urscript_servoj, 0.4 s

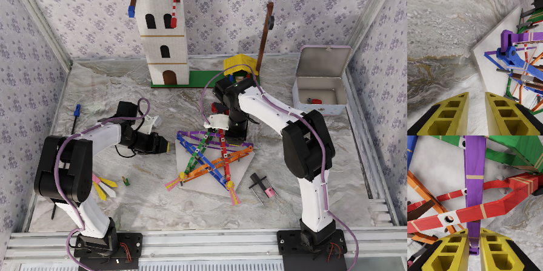R joints 32 119 96 -70 -3 -47, 324 -93 66, -7 1 -100, 98 -18 -7, 9. L joints -11 100 53 -28 38 -3, 306 150 40, 10 -64 -76, -24 -76 60, 17. Camera -152 2 953, 49 1 -87, -1 -100 -2
servoj([0.5541, 2.0811, 1.6820, -1.2206, -0.0520, -0.8289]) # right
rq_move(229) # right
servoj([-0.1947, 1.7390, 0.9168, -0.4865, 0.6605, -0.0533]) # left
rq_move(208) # left

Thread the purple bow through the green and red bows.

servoj([0.5702, 2.0629, 1.6537, -1.2215, -0.0418, -0.8138]) # right
rq_move(255) # right
rq_move(205) # left
